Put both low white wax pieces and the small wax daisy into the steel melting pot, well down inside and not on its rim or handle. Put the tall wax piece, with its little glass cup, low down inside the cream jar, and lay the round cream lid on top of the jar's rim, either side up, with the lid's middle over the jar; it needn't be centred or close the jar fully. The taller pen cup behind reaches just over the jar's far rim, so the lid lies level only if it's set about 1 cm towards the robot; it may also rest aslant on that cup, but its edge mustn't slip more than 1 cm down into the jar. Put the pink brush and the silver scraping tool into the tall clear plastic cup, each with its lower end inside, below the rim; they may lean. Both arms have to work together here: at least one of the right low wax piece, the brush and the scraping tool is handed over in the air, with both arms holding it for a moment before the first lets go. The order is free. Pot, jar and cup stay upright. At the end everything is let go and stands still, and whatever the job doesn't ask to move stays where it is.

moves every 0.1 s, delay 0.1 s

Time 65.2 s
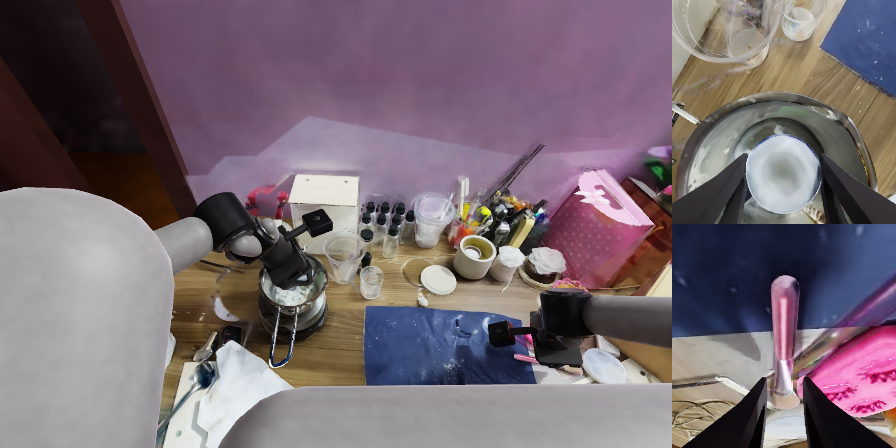C546 R606669316534594492522500597022e611556272 L483637346538590521548501412045e418566270

R497503503 L503509499
R497503503 L503509499
R498503503 L503508498
R498504502 L503508499
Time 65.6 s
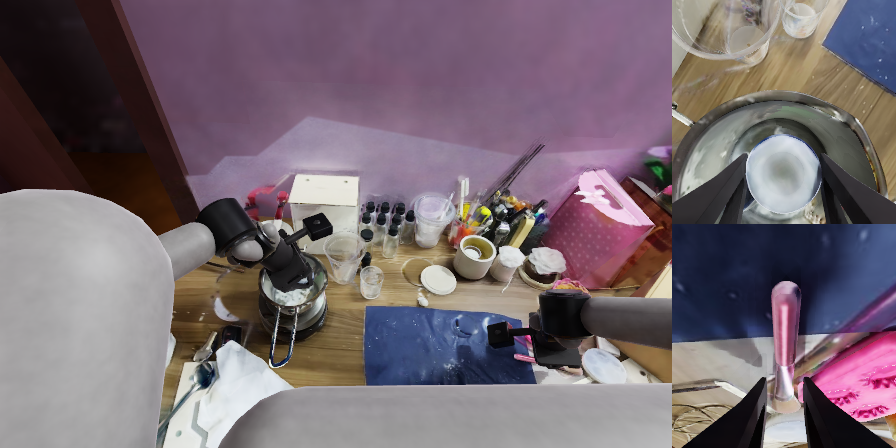C546 R606670316534594492522500597022e610557272 L483639346538590521548500412045e418567270

R498504503 L502509500
R497503503 L503509499
R497503503 L503509498
R497504503 L503509499
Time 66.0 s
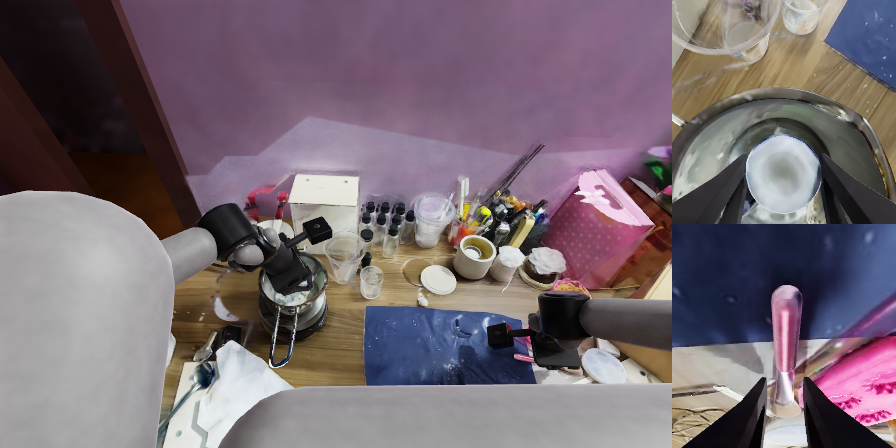C546 R606670316534594492522500597022e610557272 L483642346538590521548500412045e419569270

R498504503 L503508499
R497504502 L503508498
R497504503 L504509499
R497503503 L503509499
